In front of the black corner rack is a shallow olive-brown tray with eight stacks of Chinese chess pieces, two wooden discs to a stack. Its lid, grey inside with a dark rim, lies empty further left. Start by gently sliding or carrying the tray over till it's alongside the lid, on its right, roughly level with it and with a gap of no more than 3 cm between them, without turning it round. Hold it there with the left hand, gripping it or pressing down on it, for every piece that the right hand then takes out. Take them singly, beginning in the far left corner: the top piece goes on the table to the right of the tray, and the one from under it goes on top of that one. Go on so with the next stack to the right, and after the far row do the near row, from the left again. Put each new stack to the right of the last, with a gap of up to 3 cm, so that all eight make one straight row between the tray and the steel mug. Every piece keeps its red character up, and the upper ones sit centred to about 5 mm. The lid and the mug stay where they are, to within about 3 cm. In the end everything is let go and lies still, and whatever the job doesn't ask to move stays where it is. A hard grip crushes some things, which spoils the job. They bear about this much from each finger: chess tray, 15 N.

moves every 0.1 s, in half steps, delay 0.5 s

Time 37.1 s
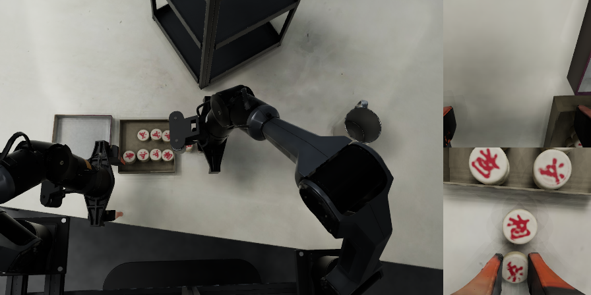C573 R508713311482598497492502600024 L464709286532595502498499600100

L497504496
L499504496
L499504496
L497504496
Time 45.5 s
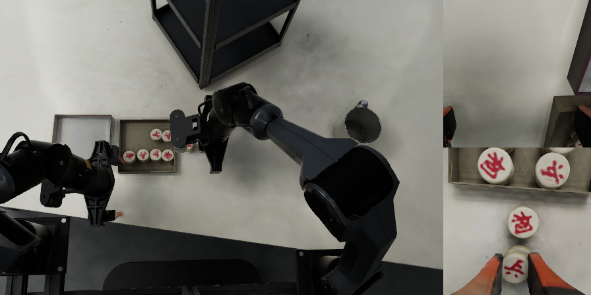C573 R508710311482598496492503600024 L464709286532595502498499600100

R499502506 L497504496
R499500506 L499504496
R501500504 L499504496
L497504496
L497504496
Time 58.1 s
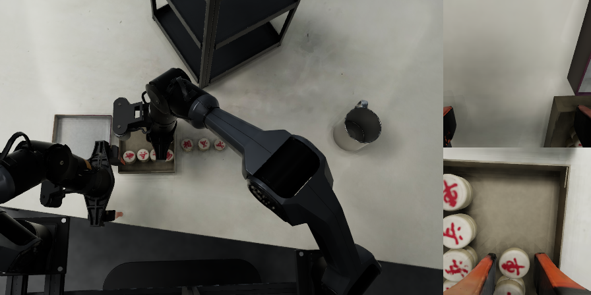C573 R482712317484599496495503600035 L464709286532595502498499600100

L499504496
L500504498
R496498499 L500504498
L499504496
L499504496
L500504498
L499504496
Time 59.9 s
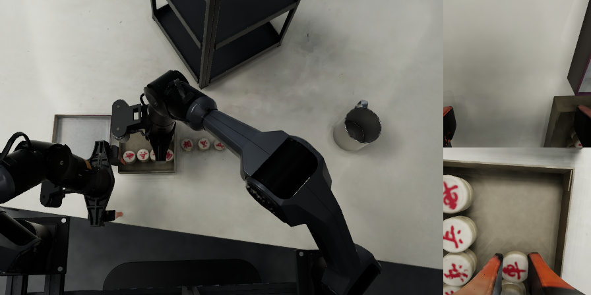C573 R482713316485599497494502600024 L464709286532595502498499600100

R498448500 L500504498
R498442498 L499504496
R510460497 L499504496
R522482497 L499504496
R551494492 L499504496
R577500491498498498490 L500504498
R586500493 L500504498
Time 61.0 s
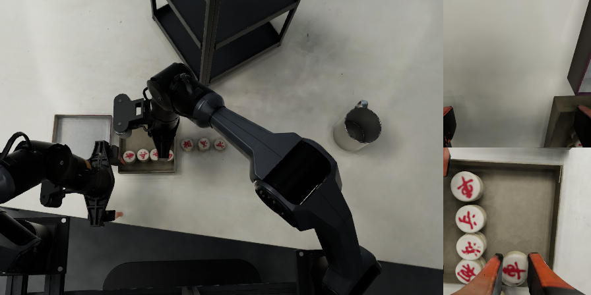C573 R483706316485599497495502600024 L464709286532595502498499600100

R570502492 L499504496
R560502493 L499504496
R547502493 L500504498
R535500493 L499504496
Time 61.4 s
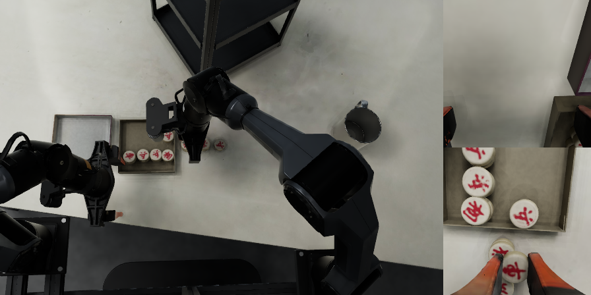C573 R500706314486599496494503600024 L464709286532595502498499600100

R525506494 L499504496
R518512495 L500504498
R514514496 L500504498
R508508497 L499504496
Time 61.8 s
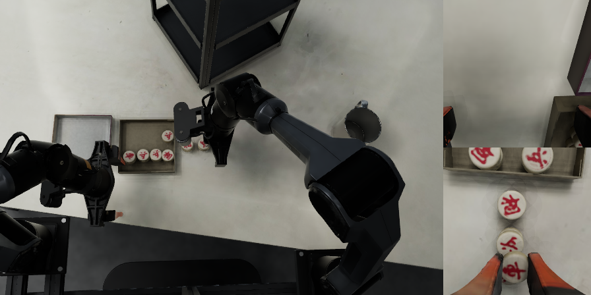C573 R511706313486599497493502600024 L464709286532595502498499600100

R504510497 L499504496
R501512496 L500504498
R501518496 L500504498
R501522496 L500504498
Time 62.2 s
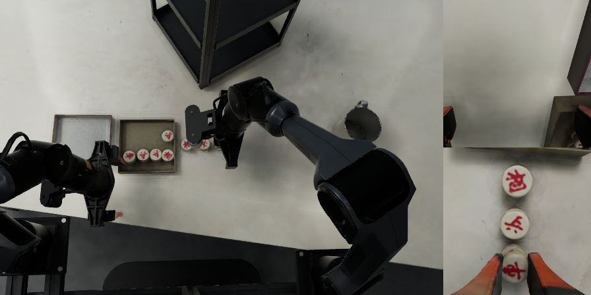C573 R517708313485599497492502600024 L464709286532595502498499600100

R501518494 L500504498
R501512494 L499504496
R501506494 L499504496
R501506494 L499504496
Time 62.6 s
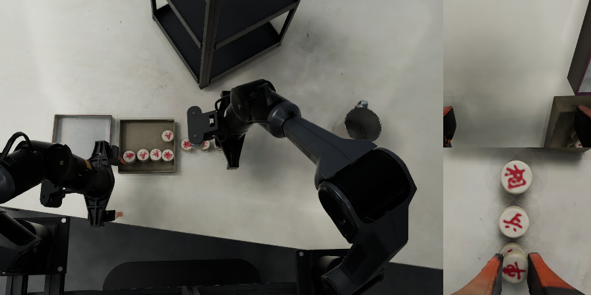C573 R517709313484599498492501600024 L464709286532595502498499600100

R501506494 L500504498
R501506496 L500504498
R502504498 L499504496
L499504496
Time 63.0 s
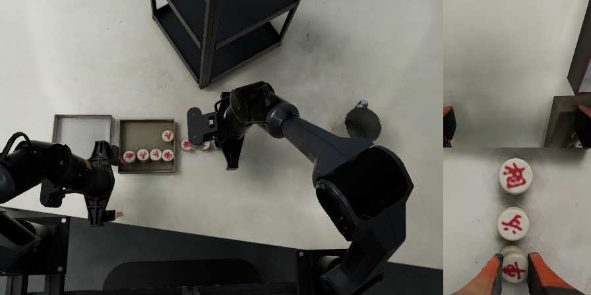C573 R517711313484599498492501600024 L464709286532595502498499600100

L500504498
L500504498
L499504496
L499504496
L500504498
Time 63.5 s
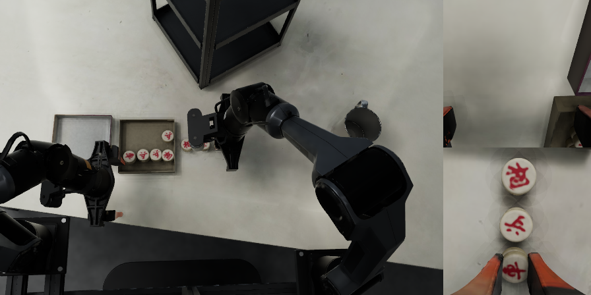C573 R517711312484599497493502600024 L464709286532595502498499600100

R502500500498498498514 L500504498
R502500500498498498513 L500504498
R502500498500500500508 L499504496
R498496502 L499504496
R498496502 L499504496
R498496500 L500504498
R498476500 L500504498
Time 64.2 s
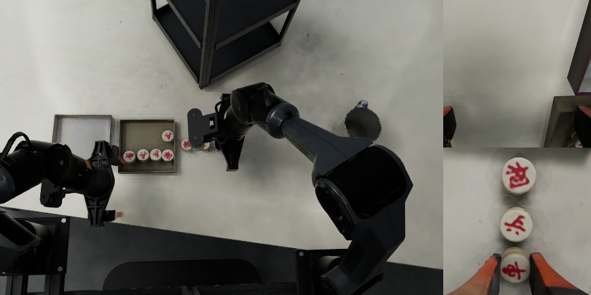C573 R517712312484599497493502600031 L464709286532595502498499600100

R498456500 L499504496
R476454504 L499504496
R456460506500500498500 L500504498
R432476508 L500504498
R420490506499500494500 L500504498
R416500504499502494500 L499504496
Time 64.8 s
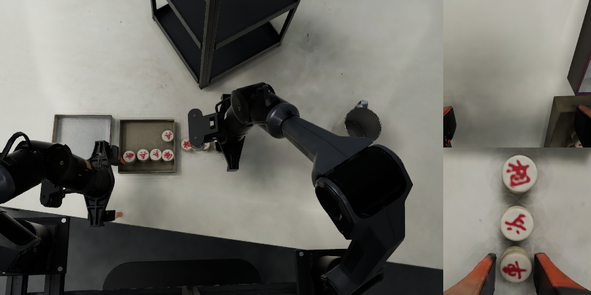C573 R517712312484599497493502600035 L464709286532595502498499600100

R444502502499502494500 L499504496
R446504502 L500504498
R446504506499502494500 L500504498
R444506504 L499504496
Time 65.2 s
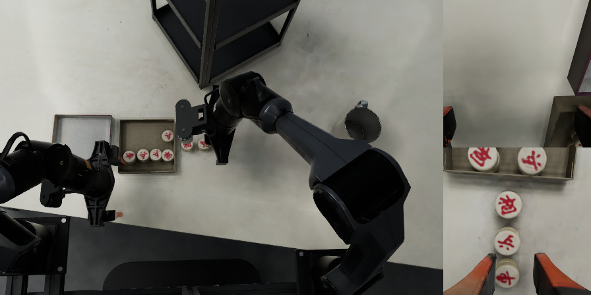C573 R509705314483599498493501600035 L464709286532595502498499600100

R450506503 L499504496
R460504500 L500504498
R476502502 L499504496
R482504501 L499504496
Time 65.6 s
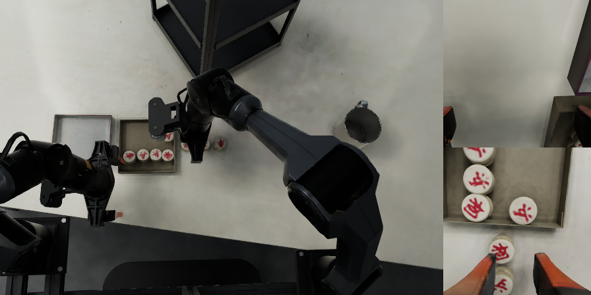C573 R498705315485599498494502600035 L464709286532595502498499600100

R482506501 L500504498
R486506500 L500504498
R492510499 L499504496
R496514499 L500504498
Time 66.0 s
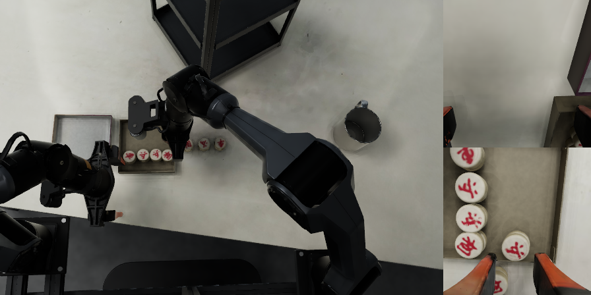C573 R490706316486599497494502600035 L464709286532595502498499600100

R498514498 L500504498
R498516498 L499504496
R498518498 L500504498
R498516500 L499504496
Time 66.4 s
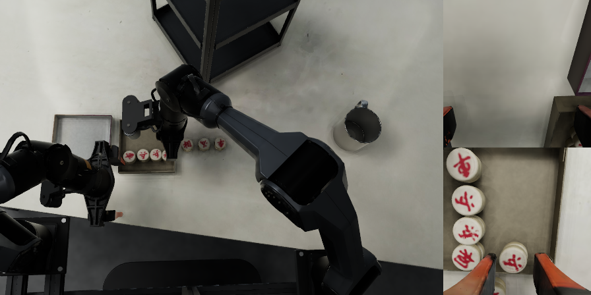C573 R488707316486599497494502600035 L464709286532595502498499600100

R498512498 L500504498
R498508498 L500504498
R498506498 L499504496
R498506498 L499504496
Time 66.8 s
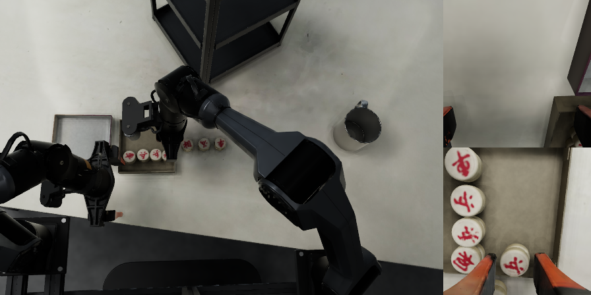C573 R488708316487599496494503600035 L464709286532595502498499600100

R498506498 L500504498
R500506500 L500504498
R500504500 L499504496
L499504496
L500504498
L500504498
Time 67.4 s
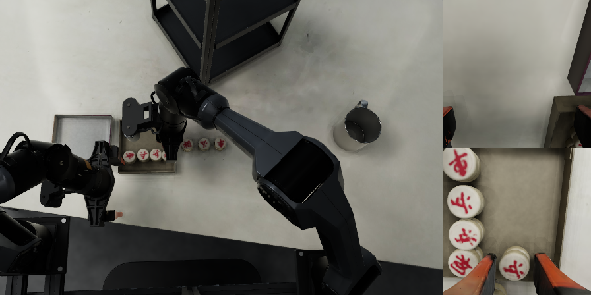C573 R488710316487599496494503600035 L464709286532595502498499600100

L499504496
L499504496
R500500500500500498481 L500504498
R500500500500500498481 L500504498
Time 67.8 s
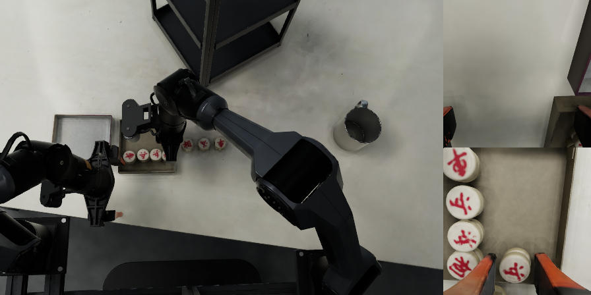C573 R488710316488599497494502600035 L464709286532595502498499600100

R500500500500500500490 L499504496
R500498500500500500493 L500504498
R500498500500500500493 L500504498
R500498500500500500493 L499504496
R498484500 L499504496
R496468501 L500504498
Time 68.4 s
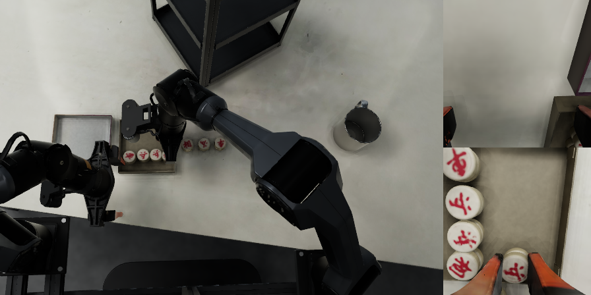C573 R488710316488599497494502600024 L464709286532595502498499600100

R496462501 L500504498
R498460498 L499504496
R522472499 L499504496
R546484497 L500504498
R572492497 L499504496
R585496500 L500504498
R581494502 L500504498
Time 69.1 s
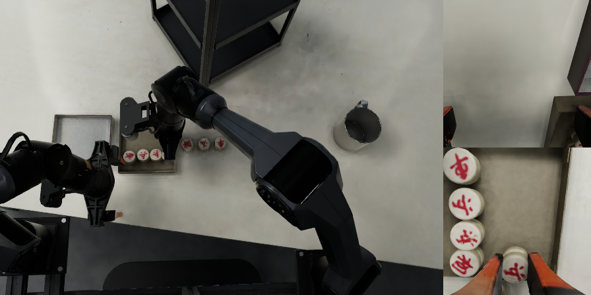C573 R487708316488599497494503600024 L464709286532595502498499600100

R579492500 L500504498
R579492499503498504490 L499504496
R577492499 L500504498
R577496499 L500504498
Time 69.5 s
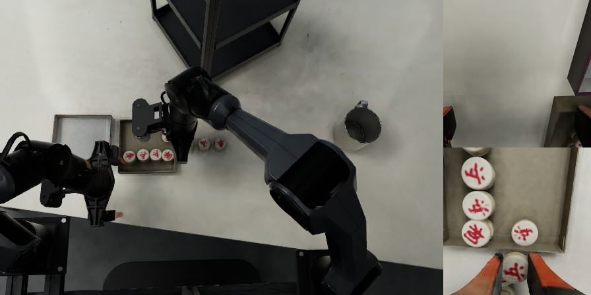C573 R495706314490599496494504600024 L464709286532595502498499600100

R572500497503498506490 L499504496
R564502497503498506490 L500504498
R550500499 L500504498
R533508501 L499504496
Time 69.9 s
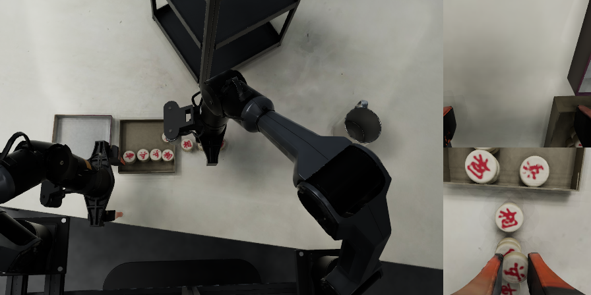C573 R508706314490599496494503600024 L464709286532595502498499600100

R518514501 L500504498
R510518502 L500504498
R508518501 L499504496
R506514499 L500504498
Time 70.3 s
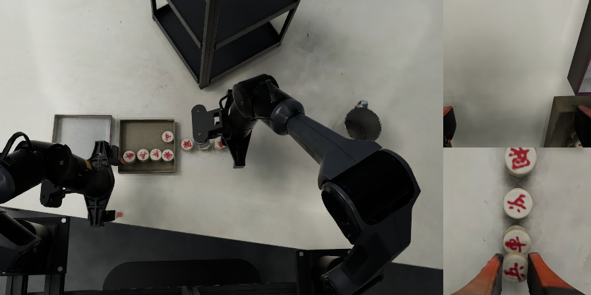C573 R522707313490599496492504600024 L464709286532595502498499600100

R504514499 L500504498
R502516500 L500504498
R500520500 L500504498
R500522500 L500504498
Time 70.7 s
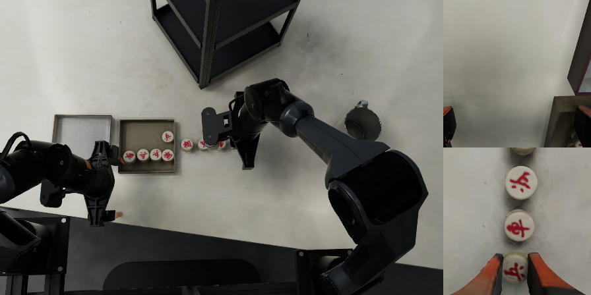C573 R525709313489599496492503600024 L464709286532595502498499600100

R502516498 L500504498
R502508498 L499504496
R502504498 L500504498
L500504498
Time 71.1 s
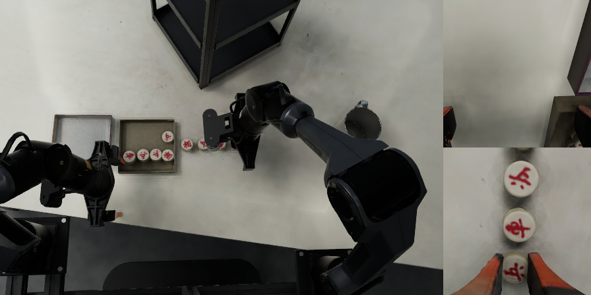C573 R526711313488599497491502600024 L464709286532595502498499600100

L500504498
L499504496
L499504496
L500504498
